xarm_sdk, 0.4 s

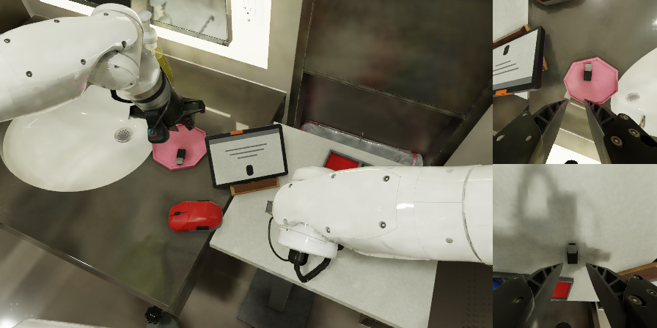R 419 -125 36, 42 -5 -91, 13 99 0, 33. L 575 159 97, 31 -11 -94, -10 98 -15, 30. Camera 85 -56 705, 56 8 -83, 15 -99 0
right.set_servo_cartesian([419.5, -125.4, 36.3, 179.9, 25.0, 172.5])
right.set_gripper_position(326)
left.set_servo_cartesian([574.9, 158.6, 97.1, -170.8, 17.2, -171.3])
left.set_gripper_position(294)

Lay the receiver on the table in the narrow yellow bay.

right.set_servo_cartesian([419.3, -125.3, 36.2, 179.9, 25.0, 172.5])
right.set_gripper_position(314)
left.set_servo_cartesian([564.9, 168.4, 69.5, -170.3, 16.3, -171.4])
